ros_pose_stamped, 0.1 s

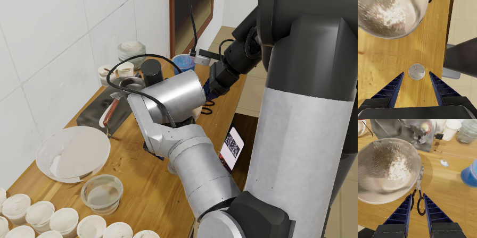R 273 -173 28, 60 22 -77, 35 -94 0, 33. L 228 79 32, 9 -42 -91, -98 -21 0, 73. Camera 0 586 636, 31 -69 -65, -91 -41 0
right_pose: {position: {x: 0.2732, y: -0.1728, z: 0.0281}, orientation: {x: -0.925, y: -0.166, z: -0.335, w: 0.059}}
right_gripper: {position: 0.0330}
left_pose: {position: {x: 0.2285, y: 0.0794, z: 0.0319}, orientation: {x: 0.760, y: -0.612, z: 0.169, w: 0.138}}
left_gripper: {position: 0.0730}

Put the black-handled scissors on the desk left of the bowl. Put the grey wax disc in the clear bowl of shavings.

right_pose: {position: {x: 0.2743, y: -0.1712, z: 0.0263}, orientation: {x: -0.925, y: -0.166, z: -0.335, w: 0.060}}
right_gripper: {position: 0.0328}
left_pose: {position: {x: 0.2291, y: 0.0799, z: 0.0299}, orientation: {x: 0.760, y: -0.612, z: 0.169, w: 0.138}}
left_gripper: {position: 0.0721}
